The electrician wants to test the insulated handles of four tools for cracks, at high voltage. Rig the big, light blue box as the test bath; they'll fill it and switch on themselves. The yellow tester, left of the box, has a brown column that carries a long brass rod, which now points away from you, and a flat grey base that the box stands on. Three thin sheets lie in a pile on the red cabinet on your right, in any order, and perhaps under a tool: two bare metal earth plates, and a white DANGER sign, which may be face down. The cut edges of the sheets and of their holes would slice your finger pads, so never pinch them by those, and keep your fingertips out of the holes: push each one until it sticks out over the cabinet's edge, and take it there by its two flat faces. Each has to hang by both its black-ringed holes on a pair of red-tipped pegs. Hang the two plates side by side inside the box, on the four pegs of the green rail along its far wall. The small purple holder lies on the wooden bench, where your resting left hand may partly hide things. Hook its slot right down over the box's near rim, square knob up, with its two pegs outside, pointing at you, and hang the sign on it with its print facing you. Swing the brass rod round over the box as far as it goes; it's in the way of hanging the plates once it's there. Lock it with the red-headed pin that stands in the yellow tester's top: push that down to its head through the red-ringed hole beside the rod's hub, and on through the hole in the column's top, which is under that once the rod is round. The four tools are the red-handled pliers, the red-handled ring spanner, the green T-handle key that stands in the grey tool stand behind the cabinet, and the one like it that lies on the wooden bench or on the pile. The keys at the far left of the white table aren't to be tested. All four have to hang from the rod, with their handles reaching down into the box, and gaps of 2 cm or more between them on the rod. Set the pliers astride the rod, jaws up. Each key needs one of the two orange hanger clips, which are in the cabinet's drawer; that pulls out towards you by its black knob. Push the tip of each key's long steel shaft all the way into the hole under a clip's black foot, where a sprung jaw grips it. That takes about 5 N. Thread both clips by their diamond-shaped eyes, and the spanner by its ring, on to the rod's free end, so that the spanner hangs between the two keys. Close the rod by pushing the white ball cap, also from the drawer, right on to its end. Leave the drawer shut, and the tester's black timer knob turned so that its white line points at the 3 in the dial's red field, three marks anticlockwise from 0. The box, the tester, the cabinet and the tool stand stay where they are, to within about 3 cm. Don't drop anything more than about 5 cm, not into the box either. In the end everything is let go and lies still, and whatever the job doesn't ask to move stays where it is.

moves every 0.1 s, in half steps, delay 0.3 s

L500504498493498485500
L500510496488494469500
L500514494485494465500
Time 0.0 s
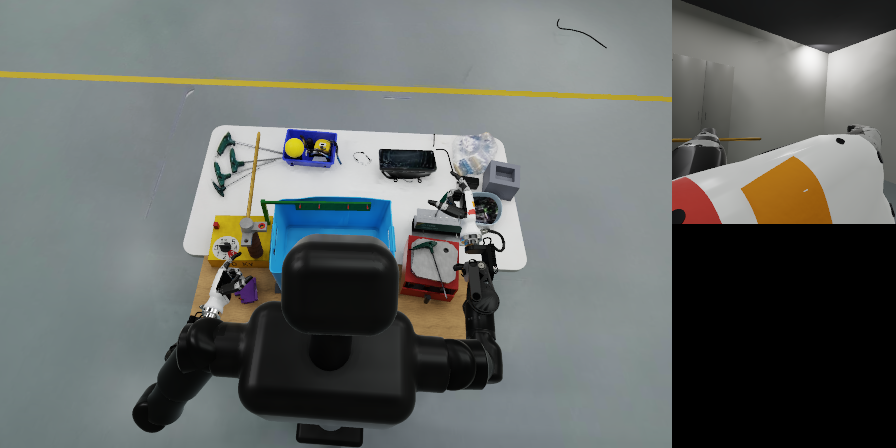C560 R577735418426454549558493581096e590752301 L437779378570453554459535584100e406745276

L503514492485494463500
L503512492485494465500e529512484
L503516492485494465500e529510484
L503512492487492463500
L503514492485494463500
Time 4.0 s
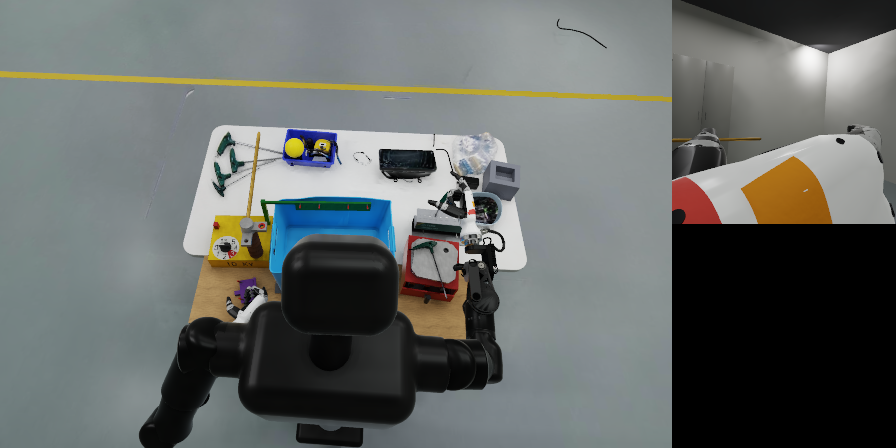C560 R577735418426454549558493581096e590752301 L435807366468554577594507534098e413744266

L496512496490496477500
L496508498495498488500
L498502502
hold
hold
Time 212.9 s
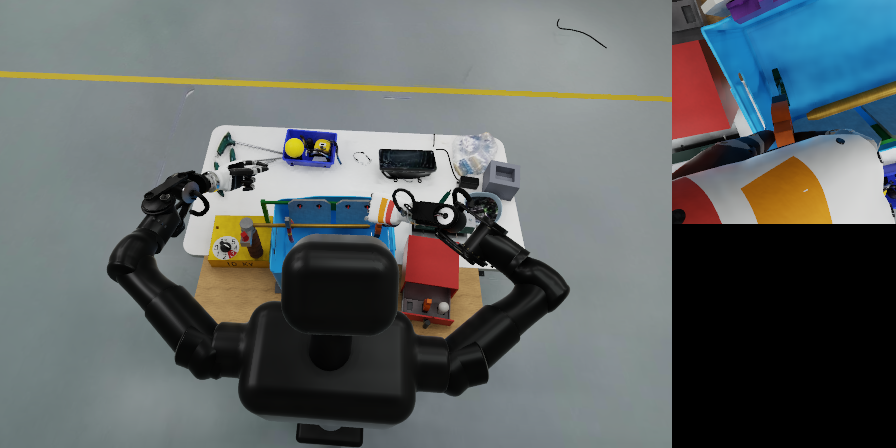C560 R534749396493600504406492533014e608697328 L453735435595491530482562576034e395697342

R496510504502498500491
R498504504
hold
hold
hold
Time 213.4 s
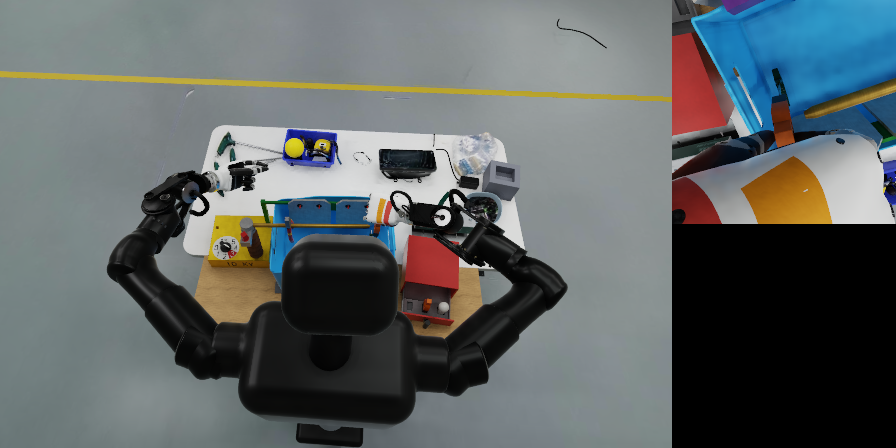C560 R534751398494600506406492533014e608697329 L453735435595491530482562576034e395697342

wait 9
R494502504502500498491
R487502507
R490500503
R490498503
R488498503
R490498501
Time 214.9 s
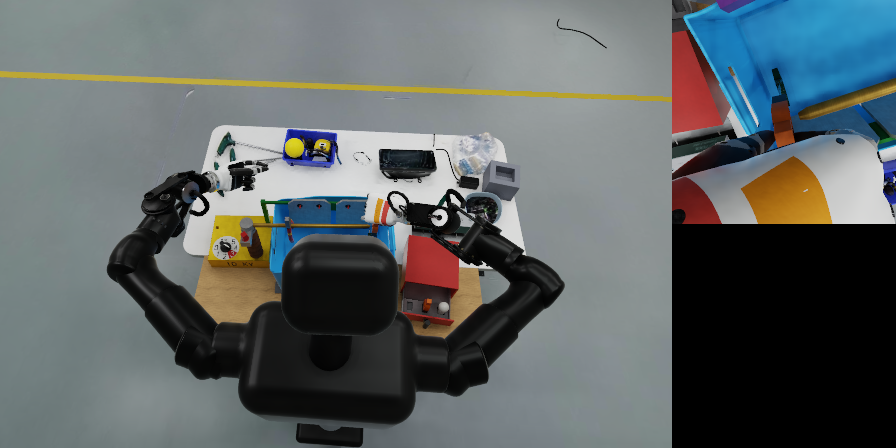C560 R532752398494600507406492532014e607698330 L453735435595491530482562576034e395697342

R490498501
R488498501e493488508
R490496499e493486508
R494494500
R496496500
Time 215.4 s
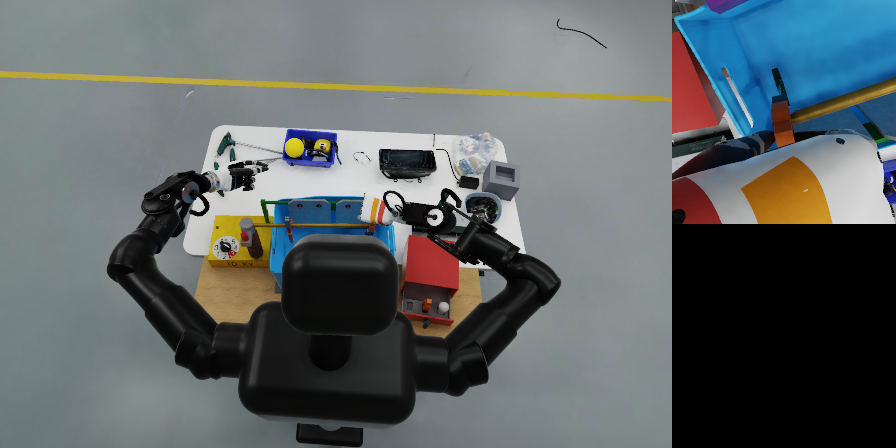C560 R530752399495600507406493533014e606698331 L453735435595491530482562576034e395697342

hold
hold
R488498501
R478498500
R462500499
R450500498
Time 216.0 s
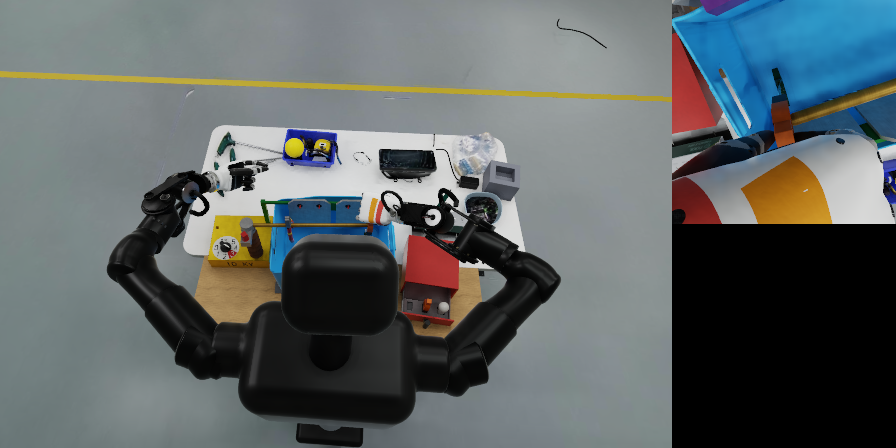C560 R528751399495600507406493533013e605697333 L453735435595491530482562576034e395697342

R442500496
R440500496
R440500498
R440500500
R440502500
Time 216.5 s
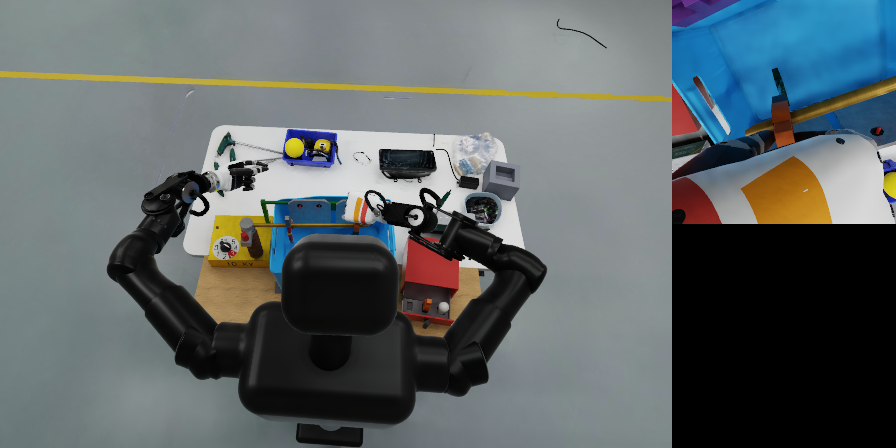C560 R518751399495600508406492533013e599698338 L453735435595491530482562576034e395697342

R440502498
R442500498
R448500496
R464500497
R472502500
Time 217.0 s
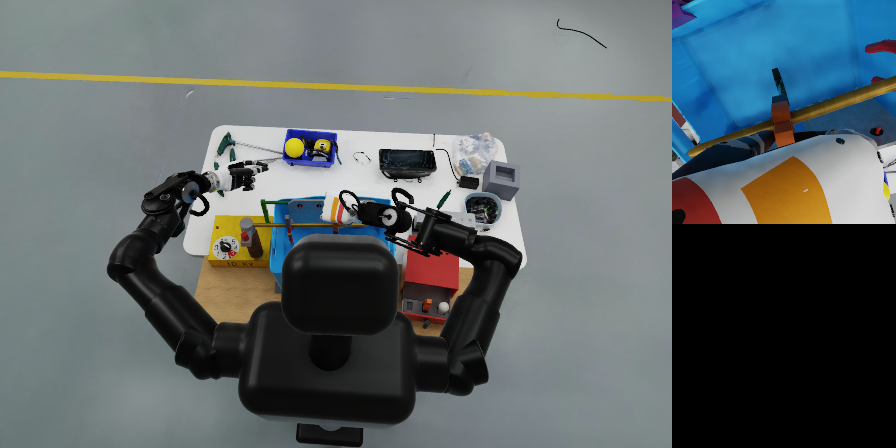C560 R503751399494600508406492533013e589699345 L453735435595491530482562576034e395697342

R474500502
R474500498
R480502499
R484502499
R490500499
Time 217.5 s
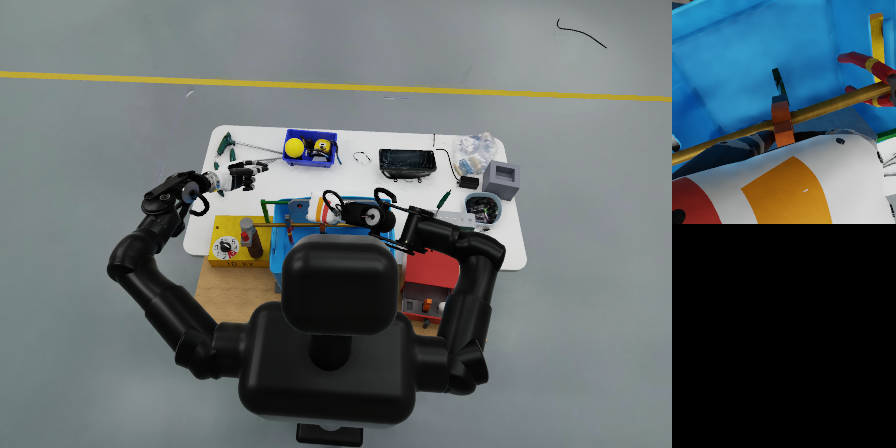C560 R494751399494600508406492533013e582700349 L453735435595491530482562576034e395697342

R490500495
R488500495
R486500493
R490502495
R496502496
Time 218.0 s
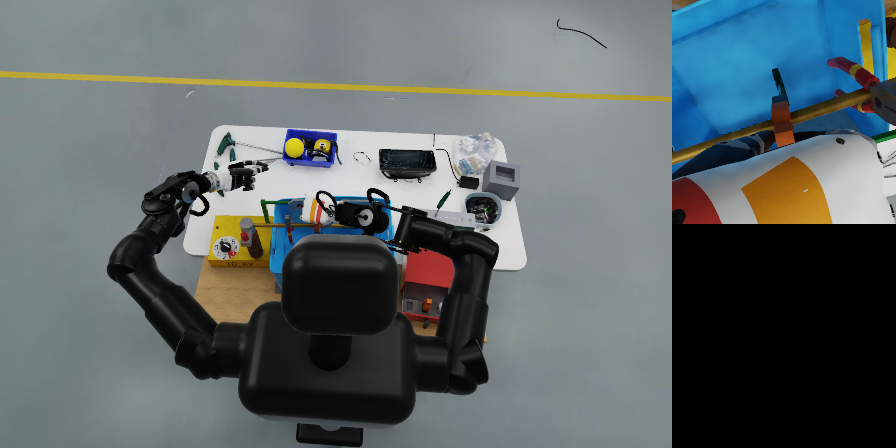C560 R490751398495600508406492533013e579701350 L453735435595491530482562576034e395697342

hold
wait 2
R500498498498500500522 L482514479502504502500
R500496498498500500522 L463526459504508506500
R500494498498500500510 L449534452503508510500
R500494502 L466518471504504506500
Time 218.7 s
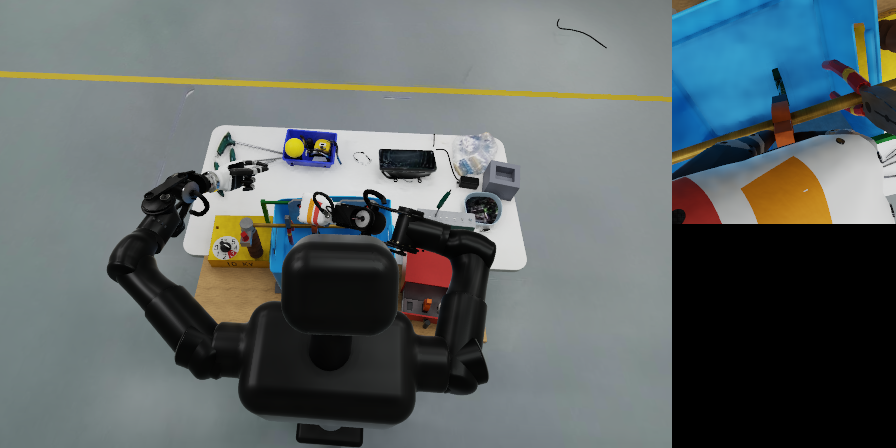C560 R489751398494600508406492533014e577701350 L453736434595491529482562577034e395697341

R502496502500500500513 L466520471504504504500
R502496502500500500513 L461526459506508506500
R502496504502500500507 L449534452503508510500
R502496504 L468520472502506506500
R508480503 L468520472502506504500
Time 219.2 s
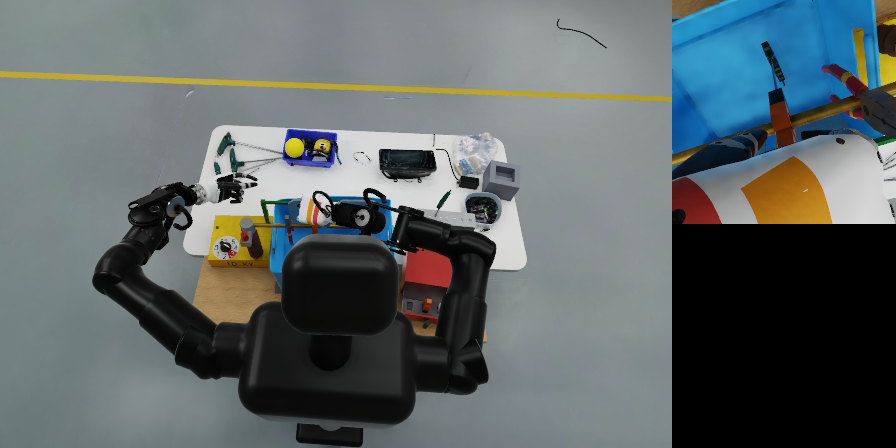C560 R488750397494600506406493532030e577700350 L445742424598496522485557580034e390696335

R512462501 L463526459506508506500
R512452499 L449534452503508510500
R506470500 L470520470502504506500
R532492500 L472522472504504506500
R562504497 L471530458505510510500
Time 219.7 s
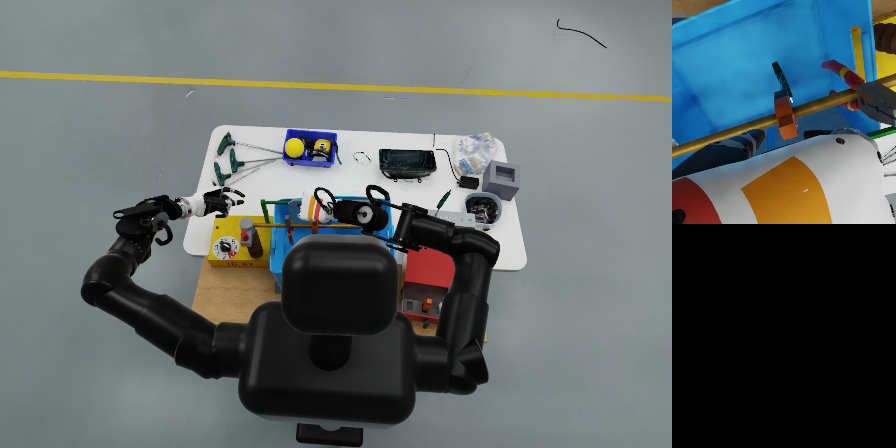C560 R490746397494600507406493533032e579698349 L436748414599502513488553584034e386696329

R576508500 L463538451503508512500
R576510500 L471538454505508510500
R576510498500504500500 L475542452507508513500
R576510498 L477542452505508514500
R550508498 L484526469503506508500
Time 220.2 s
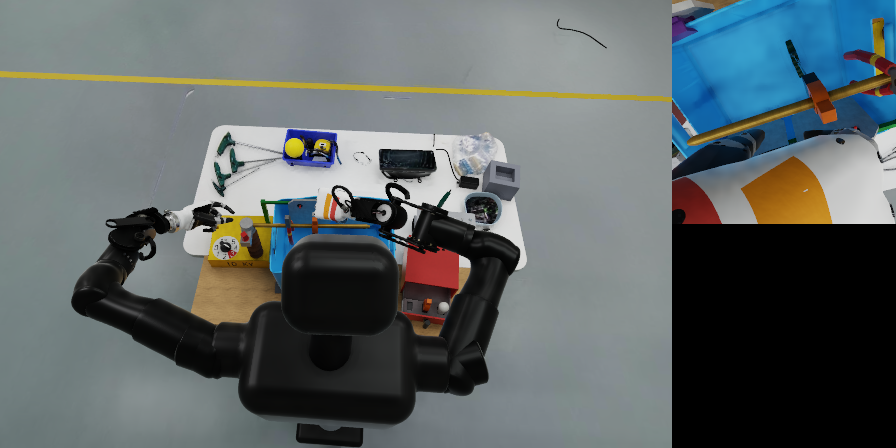C560 R501744396494600507406492532032e588696345 L428755404599510506490549587034e383695324

R552508500 L490528469503506508500
R562510497500502502500 L493540459507508515500
R576512498 L494548451507508517500
R552510496 L494530468503504510500
R552508498 L498532468503506512500
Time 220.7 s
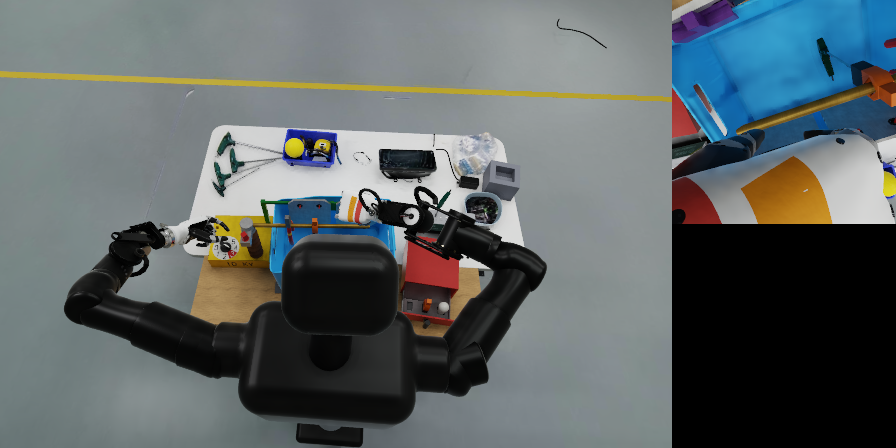C560 R516745396494600507406491533032e600696337 L424764394598521500491543590034e381695320

R563510495498502500500 L503542460509508517500
R577512496 L506550452507510517500e493506479
R552510496 L504532466503506510500e495508486
R552510498500506500500 L505542462501504512500
R565510495 L511546459507508519500
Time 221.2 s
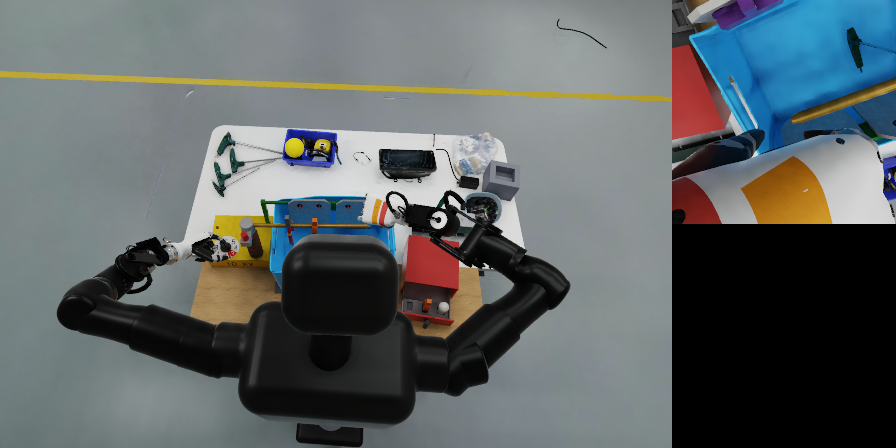C560 R532747394493600507407491535032e608695328 L424775384594534495492535593034e380694317

R577512494500504500500 L517548455509508519500
R552510498 L512532469505506510500
R552510496500506498500 L518530471505506510500
R565510493502506500500 L526538470509508515500
R577512492502508500500 L537546459509510517500
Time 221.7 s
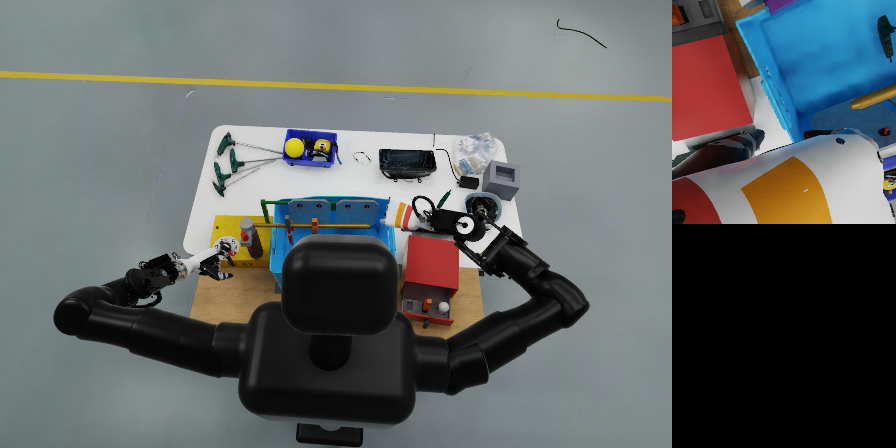C560 R546749393492599507408490537032e614693318 L426785375588548492493529596034e380695314

R553510494500506500500 L526530474505506510500
R553508490502508500500 L534526474505506508500
R563508487504510502500 L540536473511508515500
R575512483504514502500 L553542464509510515500
R551508490504510500500 L538526477505506508500
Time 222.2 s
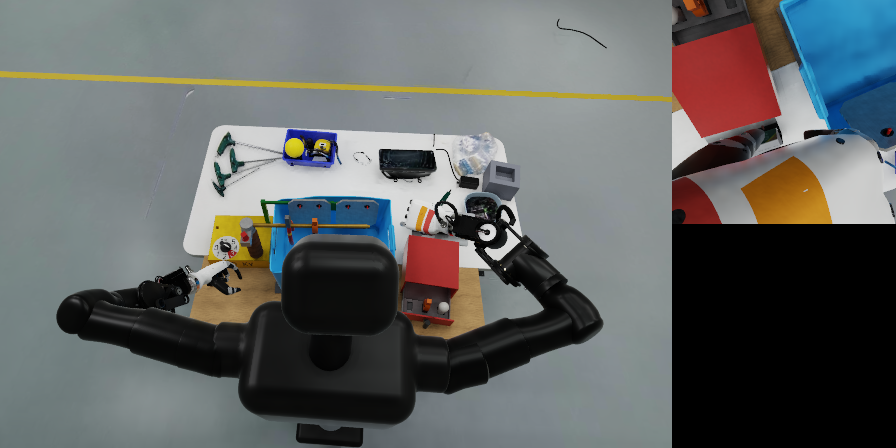C560 R560751392492599509410489541032e618692310 L431794368580560491496521598034e380698315

R553508488504512500500 L542524481507506509500
R563506485508514503500 L548534477511508515500
R570510481506516502500 L562534470509508513500e514560505
R549508486504510502500 L550522480508506507500e508550495
R525506494 L536526471502504506500
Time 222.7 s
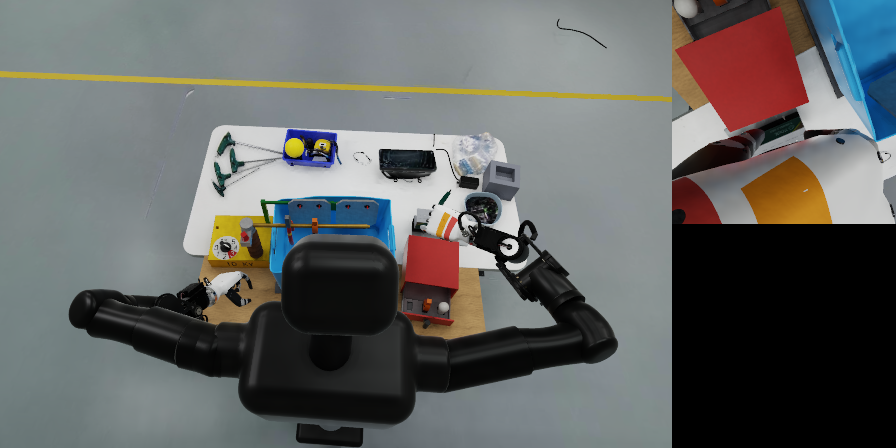C560 R575752389491598515414485549032e620689300 L440803362569572492499511599034e381705318

R508502499 L532524478503504508500
L537518485506504504500
L531514488504504504500e509538483
L523512488502504504500e504534474
L514518477498502504500
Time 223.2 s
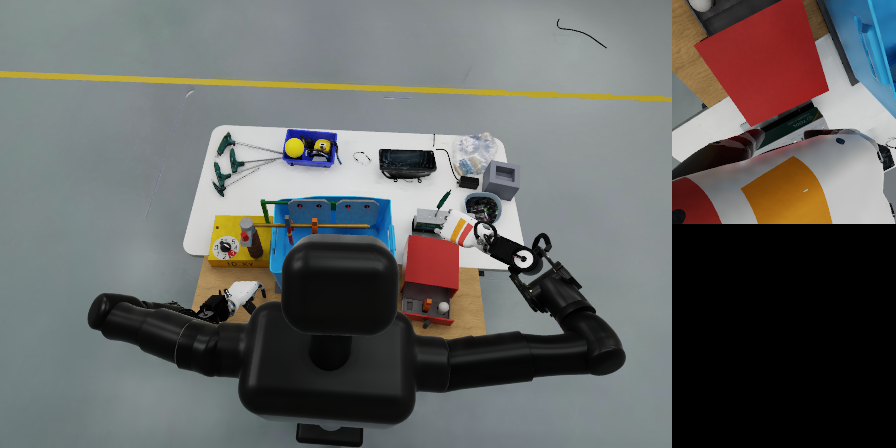C560 R583753387491598518417482553032e620687295 L449809358562579494504504600034e384716319

L515512485500502502500
L516506495504502500500
L512508495502500502500e504526474
L513510493502500502500e504526468
L510516479
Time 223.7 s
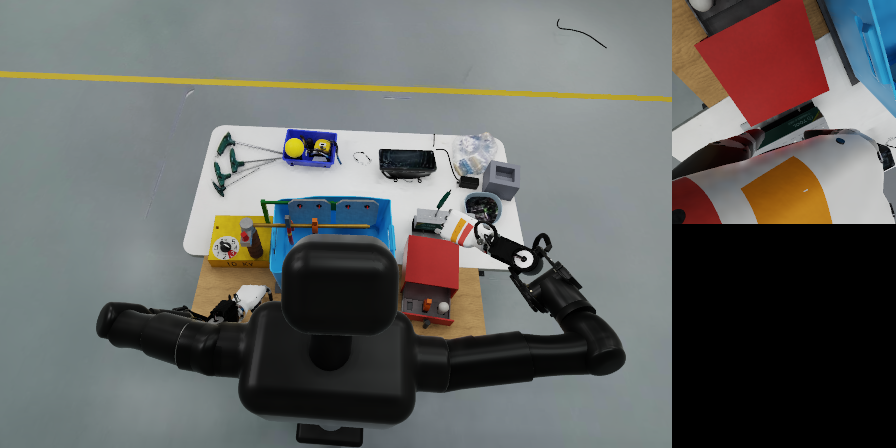C560 R583753387491598519417482553033e620687295 L454811356558581495506502600034e386722316

L505508490
hold
hold
hold
L518518499502502502500
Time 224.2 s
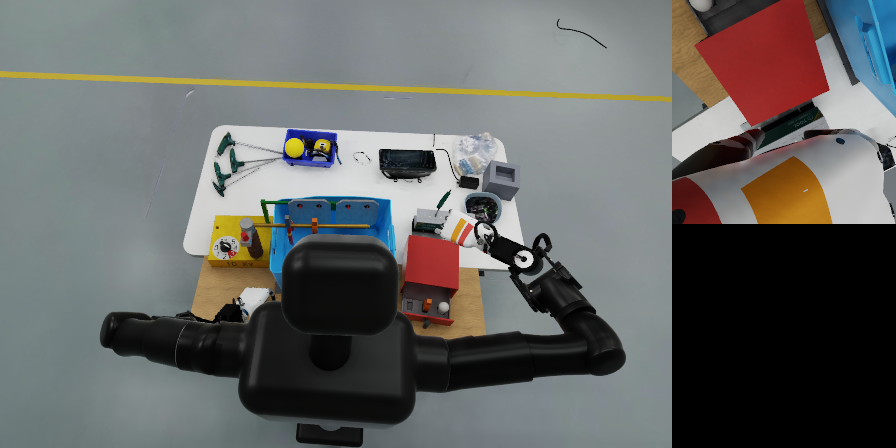C560 R583753387491598519417482553033e620687295 L455813355557582496506501600034e387727313

L534538497
L533530492
L520516495e512530469
L508508499502500500481e505522460
L503514480496500500481
L503510490498500500474
L504504500500500500483
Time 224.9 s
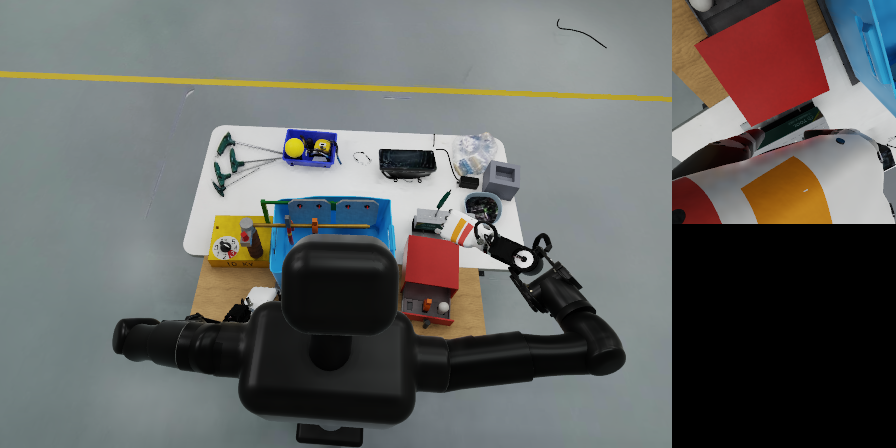C560 R583753387491598519417482553033e620687295 L460817356556582497507498600032e391733311

L504504498500500500488e503508482
L502502498500500500488e503508482
L501504490498500500488
L500504494
L500480494
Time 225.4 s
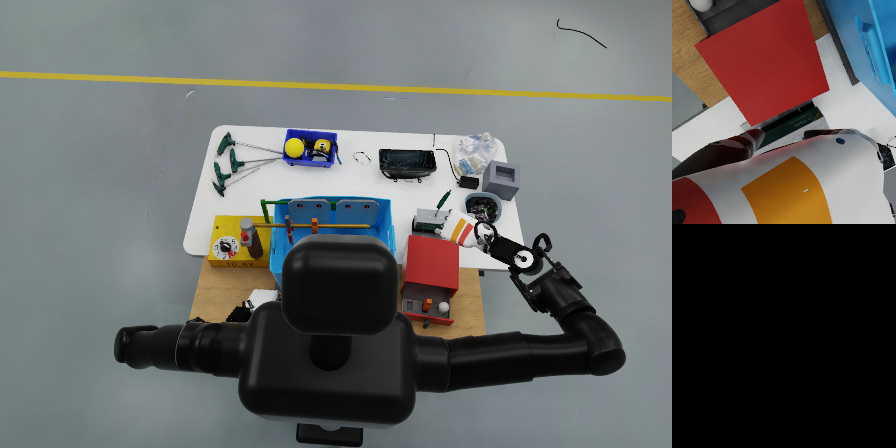C560 R583753387491598519417482553033e620687295 L461819355556583497507498600017e391735307

L500458494
L500444502
L498444506e484480475
L498464506e492492475
L499496486
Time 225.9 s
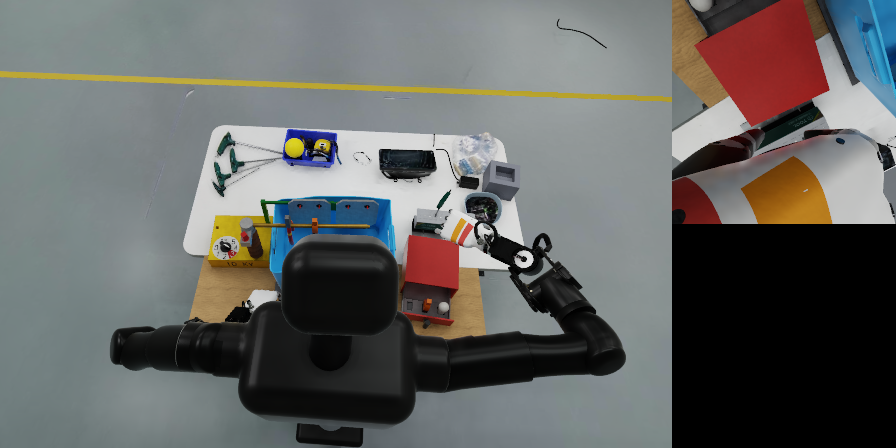C560 R583753387491598519417482553033e620687295 L461814353556582496508500600017e390733306

L498500494
L500498502
hold
hold
R483478511504492502505 L513496491493496491490
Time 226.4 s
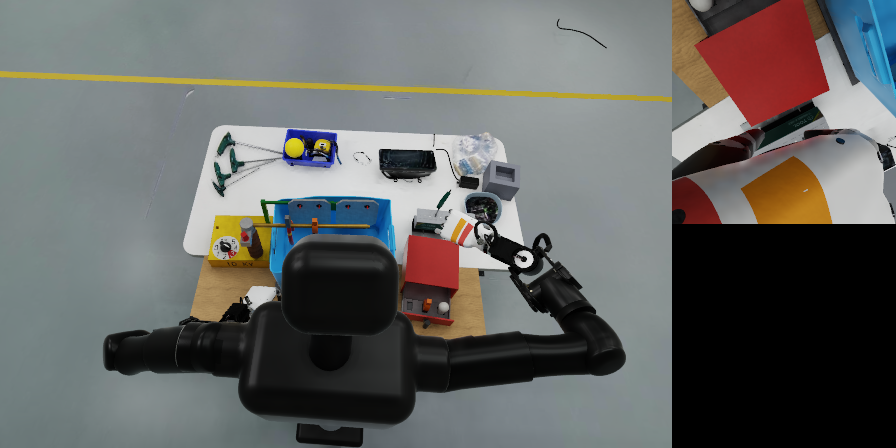C560 R583753387491598519417482553033e620687295 L461808354556583496508500600017e388731303

R468456524510484505505 L525492482485494485490
R459446533514482505500 L530490478483494483490
R458446529512482505500 L530488478483492481490e504510472
R456444527514482507500 L532486476486492479490e504510466
R458444527514484507500 L533492464484494479490
R457444517514486505505 L530486474484492479490
R455440511516488507505 L529482482486492479490
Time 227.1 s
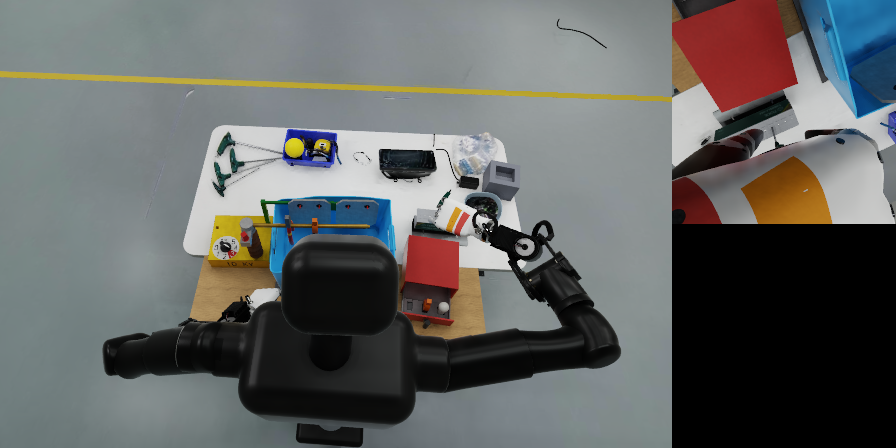C560 R575742392484596525412475541034e620688299 L467806350568573490502511599017e388732301

R455444507516490507500 L528482480487492481490
R456444501516494507505 L527482484485492481490
R452442494518496507505 L529480484484490479490
R457442491518498507500 L527480488485490481490e508508478
R459444485517500509500 L533478490485492483490e511514485
